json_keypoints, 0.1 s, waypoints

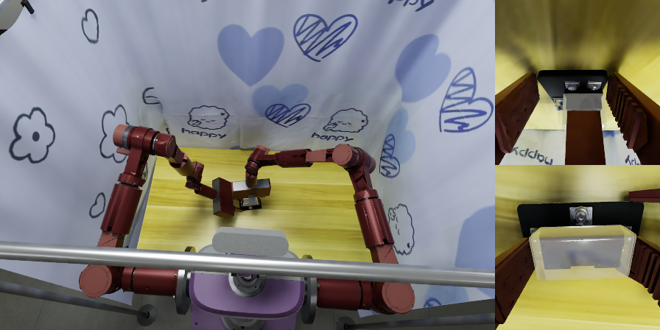R 412 5 39, -1 -1 -100, -18 98 -1, 66. L 396 50 18, 10 -63 -77, 99 17 -1, 49. Camera -119 4 1270, 50 2 -86, 7 -100 2
{"right": {"points": [412.7, 5.8, 159.0, 419.9, -37.3, 39.3, 404.2, 47.0, 38.8]}, "left": {"points": [384.0, 126.3, 109.8, 430.3, 56.3, 17.3, 361.9, 44.7, 17.8]}}

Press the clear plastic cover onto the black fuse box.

{"right": {"points": [413.5, 5.8, 159.1, 421.4, -45.3, 39.4, 402.7, 54.9, 38.8]}, "left": {"points": [384.2, 126.1, 110.1, 409.5, 52.3, 17.9, 381.9, 47.9, 18.2]}}
